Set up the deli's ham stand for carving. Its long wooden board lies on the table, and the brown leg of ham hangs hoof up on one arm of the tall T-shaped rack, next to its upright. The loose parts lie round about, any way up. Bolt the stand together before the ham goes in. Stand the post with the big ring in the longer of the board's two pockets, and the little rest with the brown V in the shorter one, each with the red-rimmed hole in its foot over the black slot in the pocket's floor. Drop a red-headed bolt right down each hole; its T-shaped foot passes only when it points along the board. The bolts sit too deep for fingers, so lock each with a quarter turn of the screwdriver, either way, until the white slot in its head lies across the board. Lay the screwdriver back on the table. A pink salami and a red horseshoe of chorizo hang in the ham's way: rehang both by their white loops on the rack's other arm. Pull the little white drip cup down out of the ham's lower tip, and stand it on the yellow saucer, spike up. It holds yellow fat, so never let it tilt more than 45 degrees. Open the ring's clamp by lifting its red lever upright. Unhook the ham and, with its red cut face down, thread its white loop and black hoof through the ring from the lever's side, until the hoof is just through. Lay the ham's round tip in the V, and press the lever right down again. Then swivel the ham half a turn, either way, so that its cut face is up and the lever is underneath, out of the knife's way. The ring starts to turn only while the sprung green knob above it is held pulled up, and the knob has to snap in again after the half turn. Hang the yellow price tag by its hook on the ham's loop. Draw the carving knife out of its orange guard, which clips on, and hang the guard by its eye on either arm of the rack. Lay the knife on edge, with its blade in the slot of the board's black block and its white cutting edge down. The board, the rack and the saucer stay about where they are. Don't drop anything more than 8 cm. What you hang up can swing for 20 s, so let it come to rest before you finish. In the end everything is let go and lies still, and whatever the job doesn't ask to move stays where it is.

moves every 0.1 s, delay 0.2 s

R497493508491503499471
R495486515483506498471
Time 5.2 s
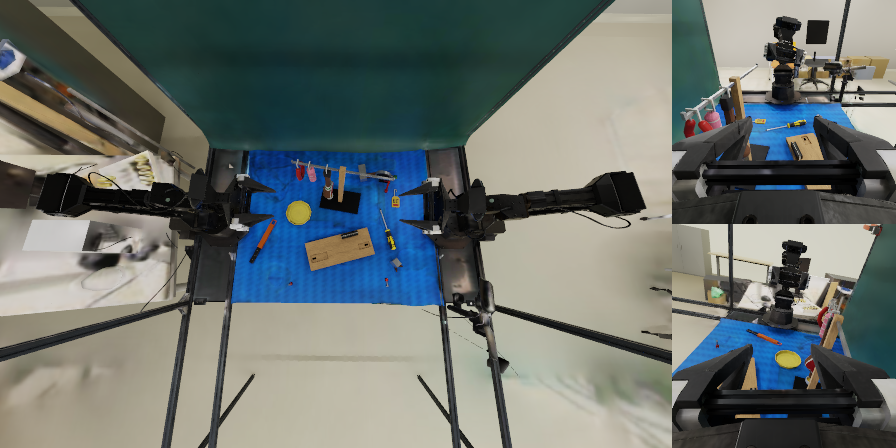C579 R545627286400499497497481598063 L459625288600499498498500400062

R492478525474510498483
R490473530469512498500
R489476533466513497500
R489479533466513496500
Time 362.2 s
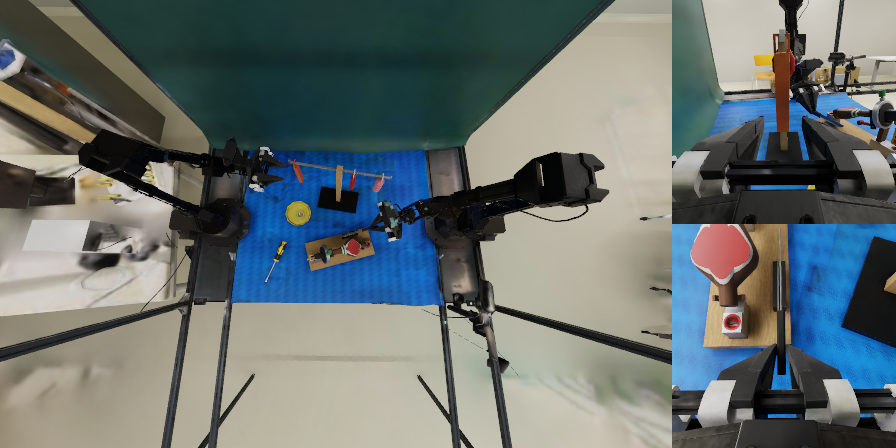C579 R537691283430569482474500597009 L457652324598488481481502402036

R500509499502500499492
R500507498
R501506497
R501504497
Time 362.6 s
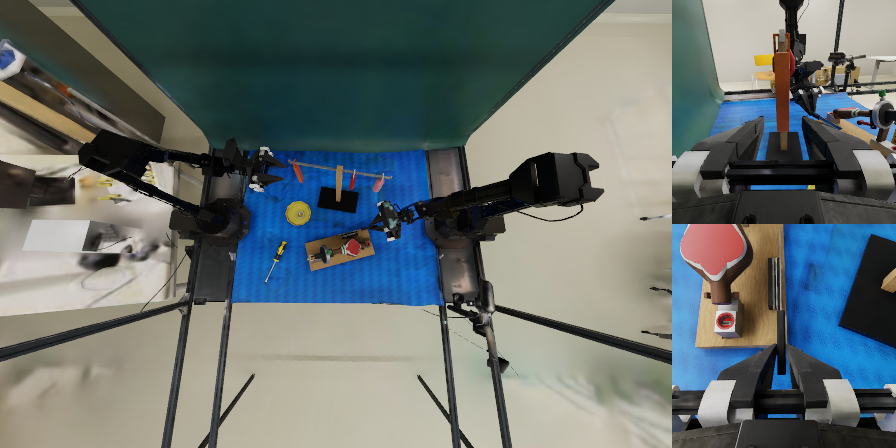C579 R536693284430570484475497597009 L457652324598488481481502402036

R501503496
R502503495
R502504495
R502504495
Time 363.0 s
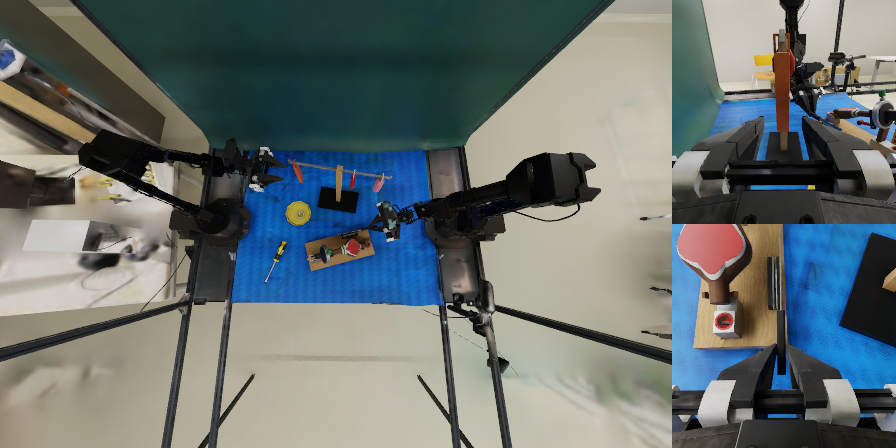C579 R536693283430570484476497597009 L457652324598488481481502402036

R503504496
R503503496
R504504496
R504504495
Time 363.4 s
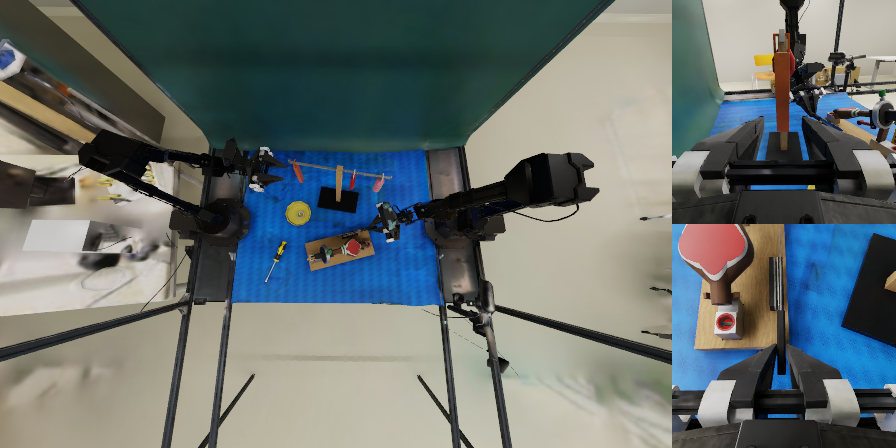C579 R536693283430570484476497597009 L457652324598488481481502402036

R504504496
R503504496
R503505497
R503505498
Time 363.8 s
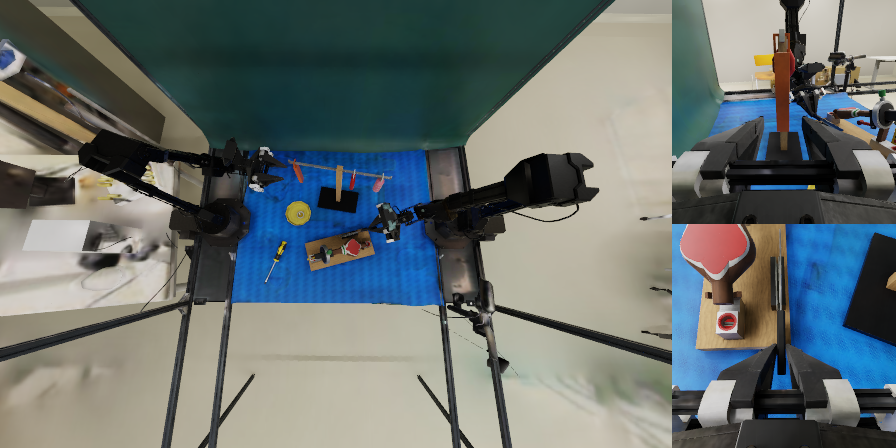C579 R536694282430570484476497597009 L457652324598488481481502402036

R503505499
R503505500
R503505500
R503504500
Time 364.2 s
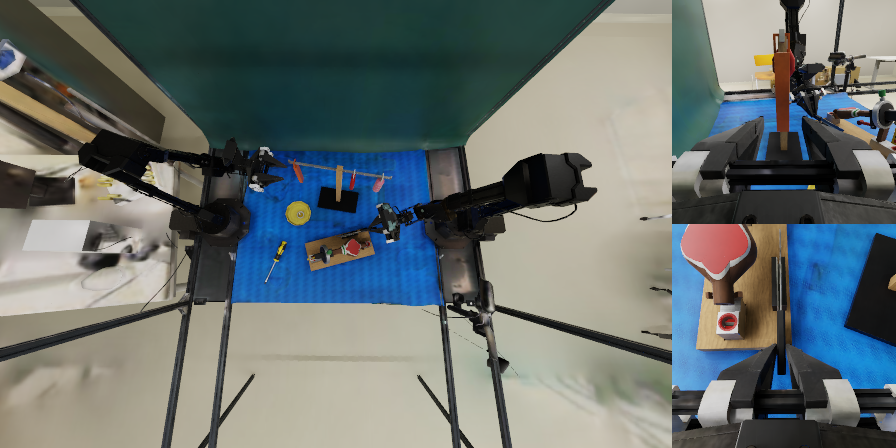C579 R536694282430569483475498597009 L457652324598488481481502402036

R503504500
R503503500
R503504501
R503503500
R502502501
R502501500
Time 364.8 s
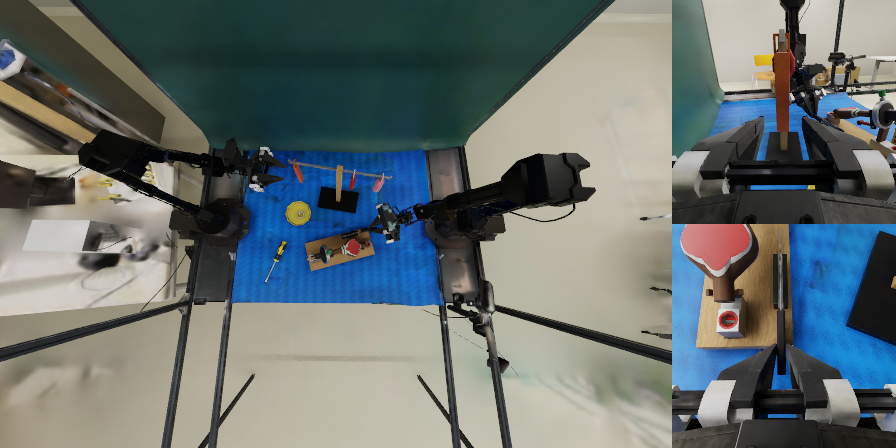C579 R536695282431570483474498597009 L457652324598488481481502402036

hold
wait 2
R500500500500500499492
R500501500501500498492
R500501500501500497492
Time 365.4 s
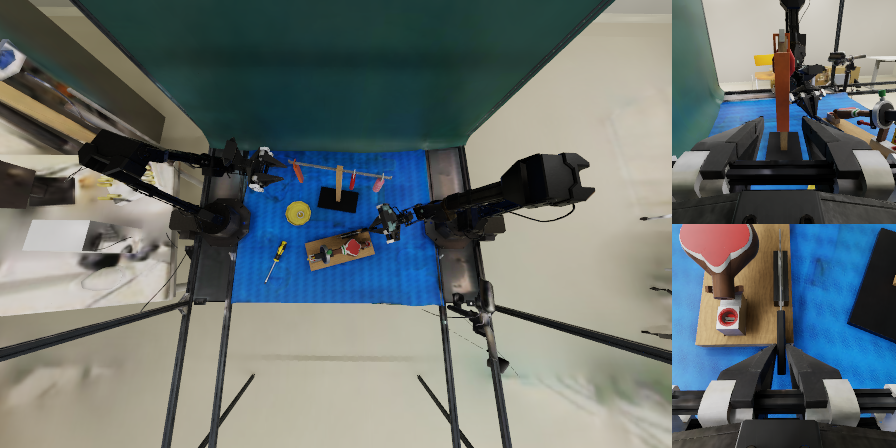C579 R537695282431571483474497597009 L457652324598488481481502402036

R499499500
R497498500501500498492
R496498499
R496499499501500498492
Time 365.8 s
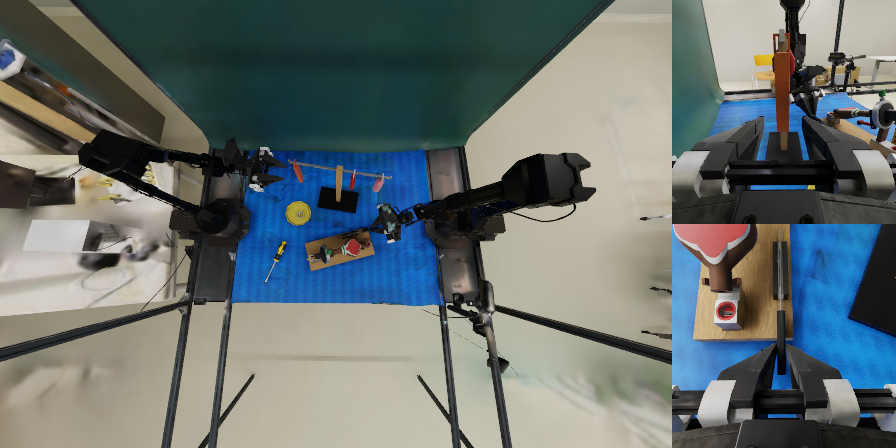C579 R538696282434573484474497597009 L457652324598488481481502402036

R496499499500500497492
R496499499
R496499500
R497500500
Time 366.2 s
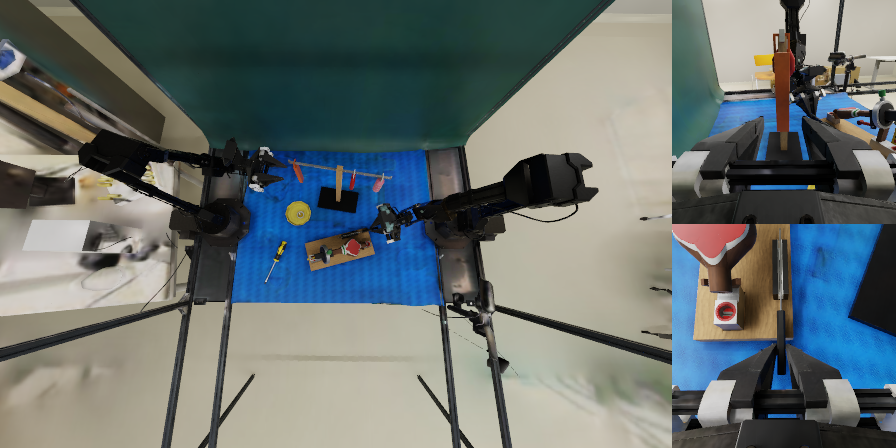C579 R538696282436575485474498597009 L457652324598488481481502402036

R497499499
R497499499
R497499499
R498500500500500500514
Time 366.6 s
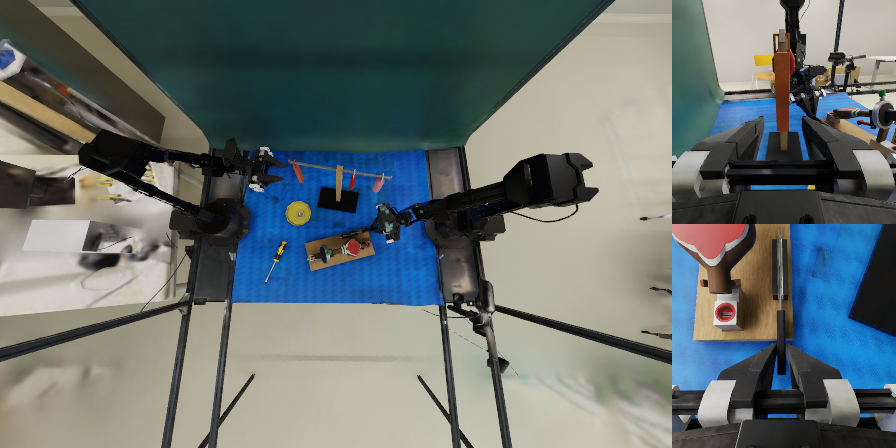C579 R538696282436576485474497596009 L457652324598488481481502402036

R499500500500500500514
R499500500500500500511
hold
hold
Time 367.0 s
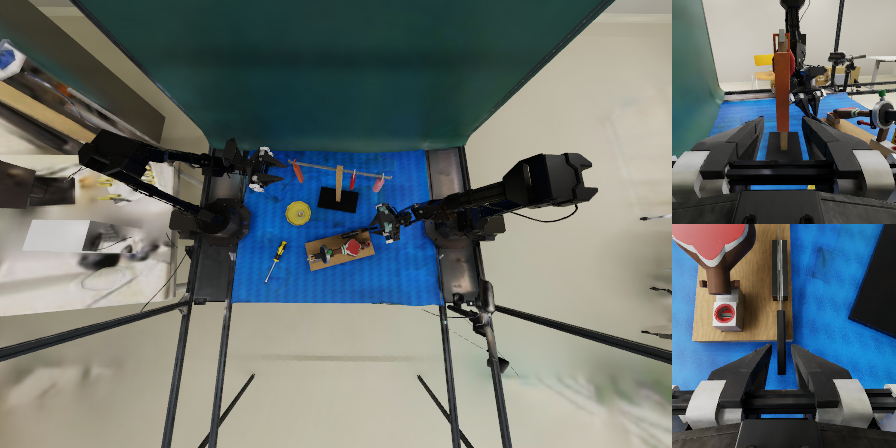C579 R537696282437576485474497596021 L457652324598488481481502402036

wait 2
R506492501
R513485502
R517479504
R521481506
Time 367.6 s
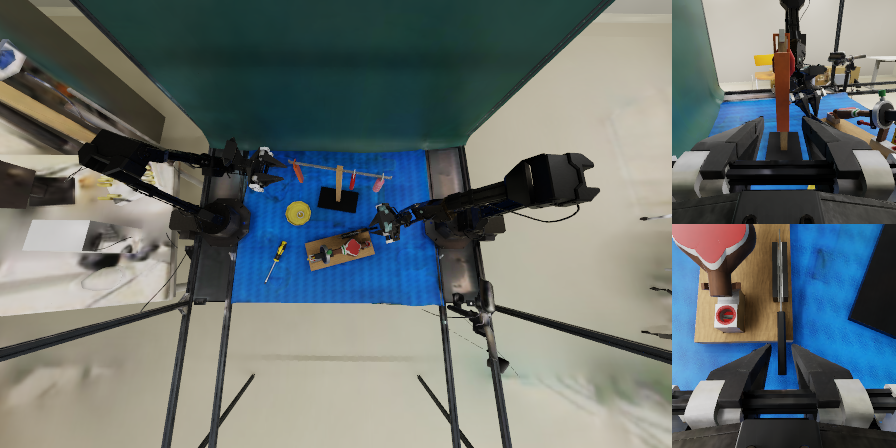C579 R538693282436575484474499597021 L457652324598488481481502402036

R520486507
R518490506503499500500
R513496505503499499500
R508500503
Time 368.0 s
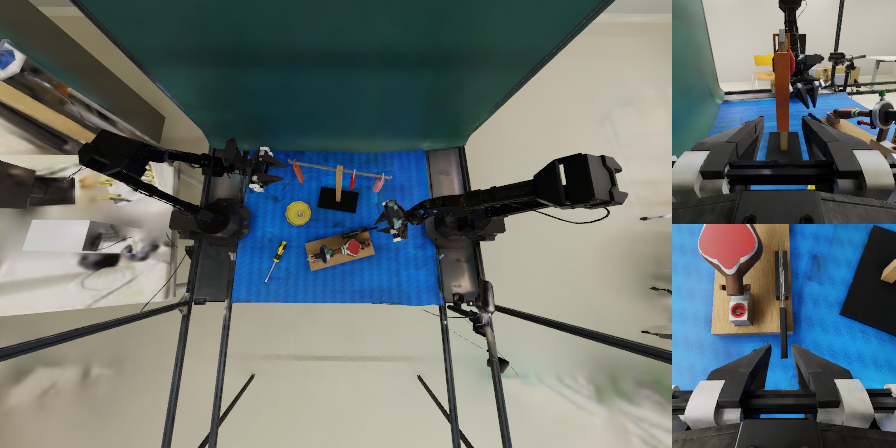C579 R543686283435574484474498597021 L457652324598488481481502402036

R506504503
R505504503
R505503502
R505504503
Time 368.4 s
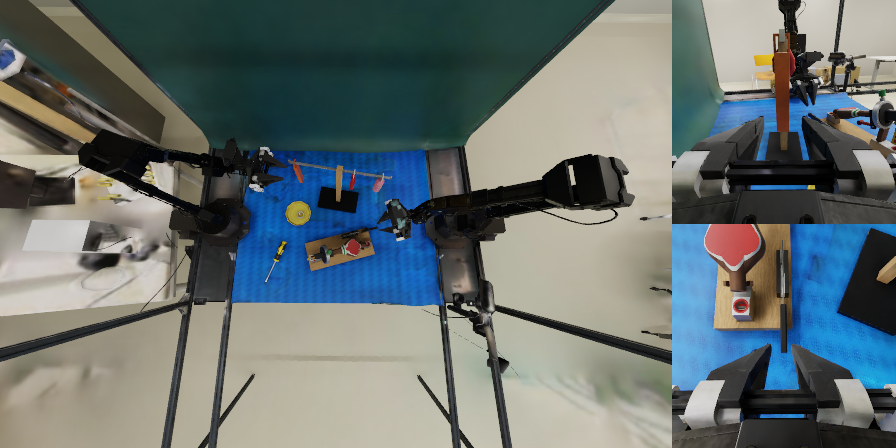C579 R544686283435575484474497596021 L457652324598488481481502402036

R504503503
R503502501
hold
hold
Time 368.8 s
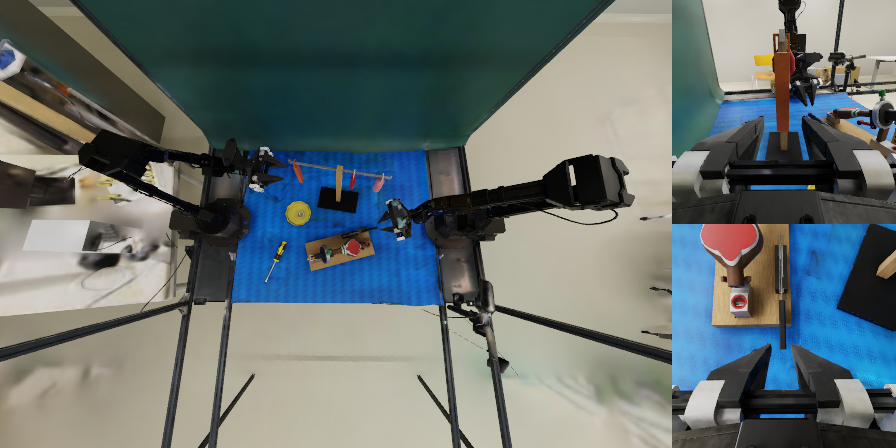C579 R545686284436575485474497597021 L457652324598488481481502402036

hold
hold
R503495501 L493500494504504501526
R506490502500500501500 L486501487507509503526
R503482506502502504540 L491499471516517505515
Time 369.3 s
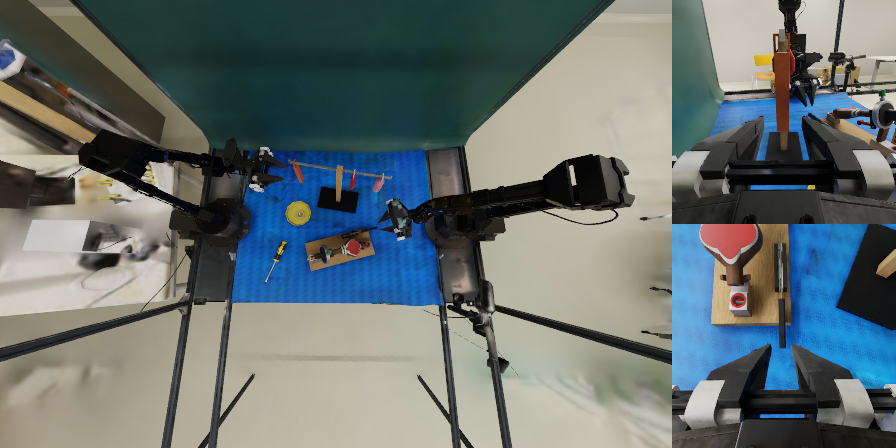C579 R545686284436576485475497597021 L457652323597489479480503402047

R500478509504505507540 L501497458523523507500
R492467518506514512527 L505497451528526508500
R486457526506521517508 L504499450530527508500
R489455530505524518500 L500500456532525507500
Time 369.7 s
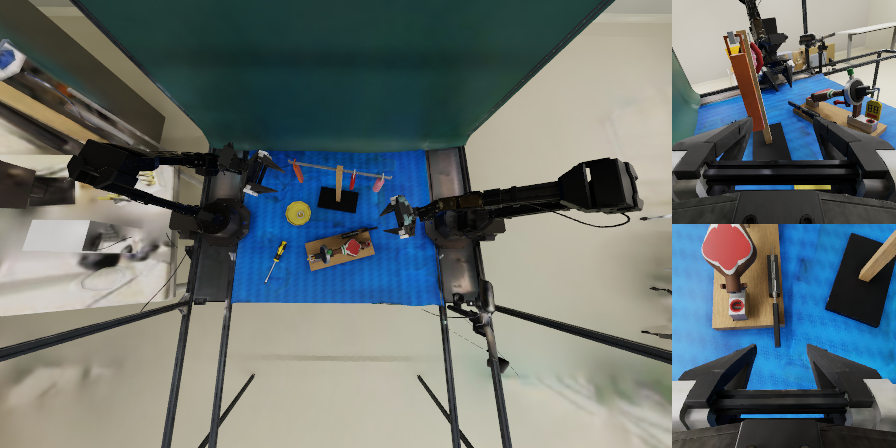C579 R545678288429570493484494599060 L455652310590504457457522412061

R495468523503518511500 L500500474521516504500
R500468527500522510500 L499500477521515503500
R507464534495529511500 L497500478526517503500
R511458541494533512500 L495498474533520502500
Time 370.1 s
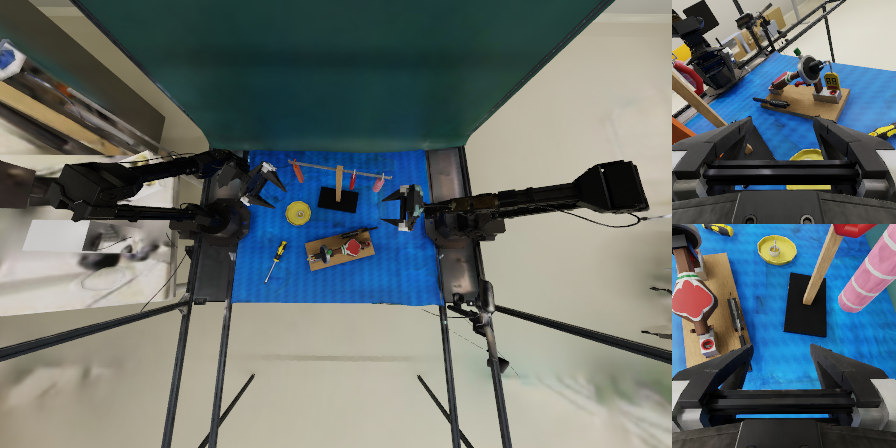C579 R543666297419557516512488599061 L454653298577526441436541435061

R519459542492533510500 L494496478535519500500
R524461541490533509500 L494494482535518498500
R530464537487534506500 L494490487536516496500
R534465534485534504500 L495487491536515494500
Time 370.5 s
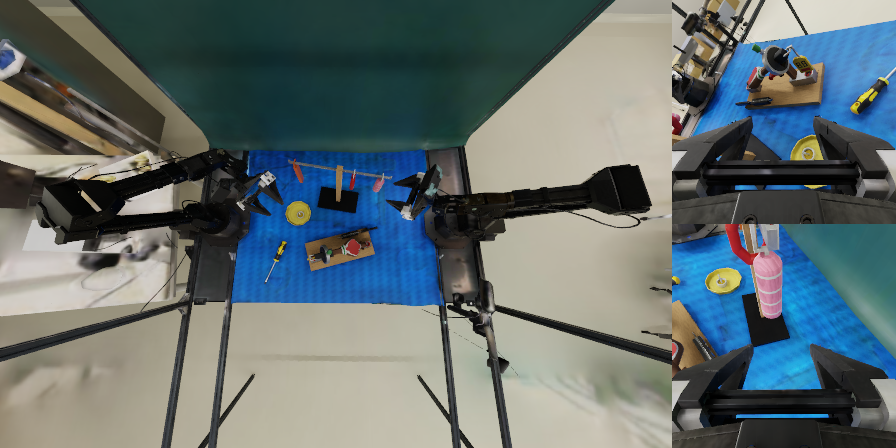C579 R550653312425550544551501586061 L450653288562552440424559473061

R537465522482530500500 L496481495536513490500
R538463512480527498500 L498476497535513488500
R528469501483518497500 L498469499535511485500
R518475495487511497500 L499464500534510483500
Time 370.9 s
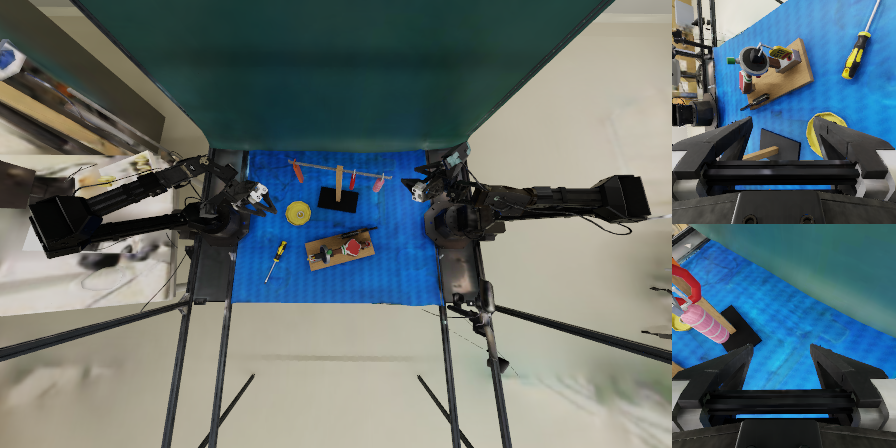C579 R564643320446561558580516558061 L447648285558569457429569516061

R507484496493504498500 L500468501526507485500
R501489499 L502473501518505488500
R497492501 L503482503509501493500
R496492502 L505487502504500496500
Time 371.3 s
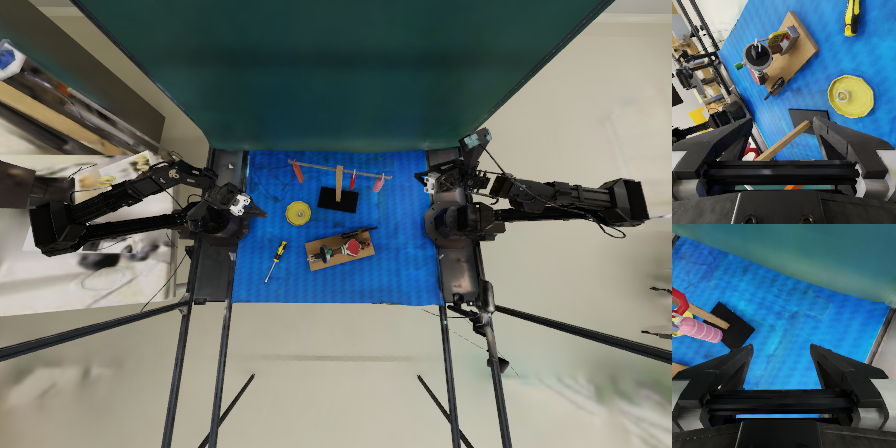C579 R569639319453570554585520549061 L445640284565571473444569547061

R496492502 L505491502
R496492502 L505492501
R497495502 L505492501
R498498502 L506492501
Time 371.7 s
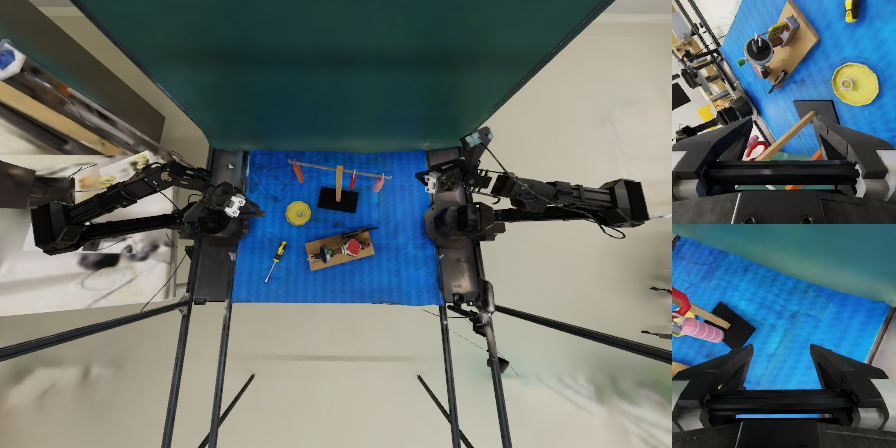C579 R569637319452569554585520549061 L445638284567571476446568549061

R499499502 L504495501
L503498500
L502499499
hold
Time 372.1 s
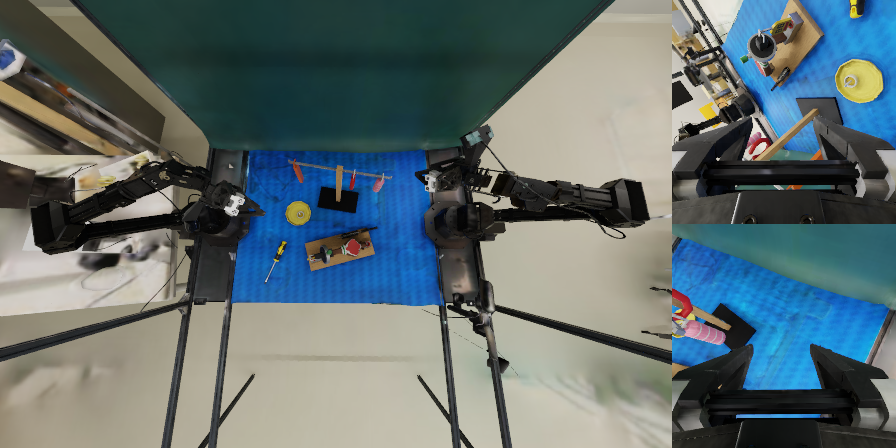C579 R568637319453569555585519549061 L446637285568570476447569549061

hold
hold
hold
hold
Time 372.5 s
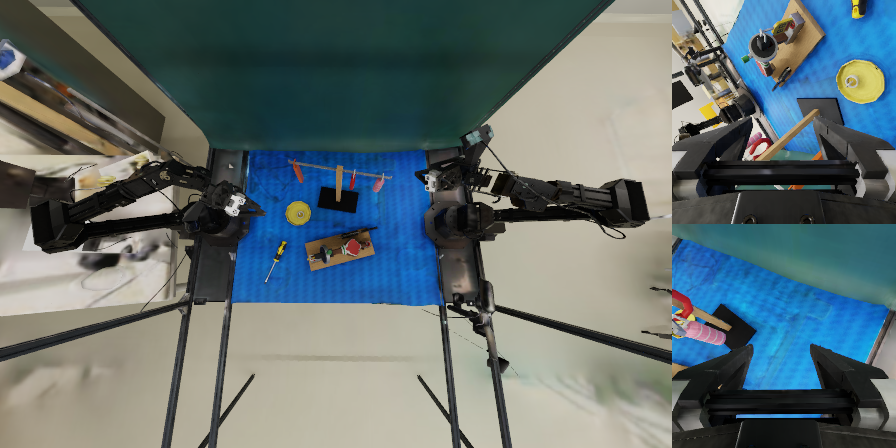C579 R568637319453569555585520549061 L446637285568570476447569549061

hold
hold
hold
hold
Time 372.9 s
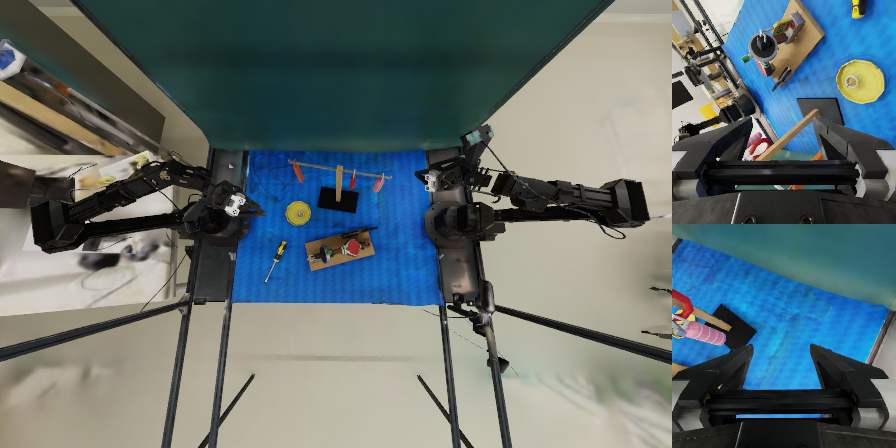C579 R568637319453569555585520549061 L446637285568570476447569549061

hold
hold
hold
hold
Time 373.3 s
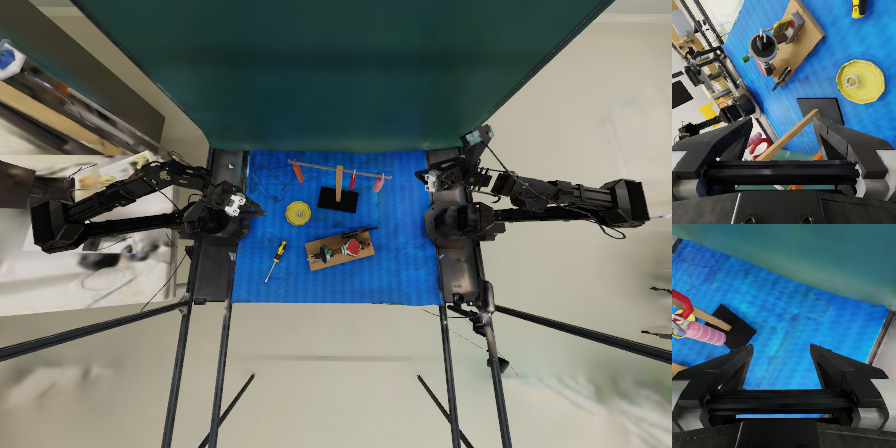C579 R568637319453569555585520549061 L446637285568570476447569549061

hold
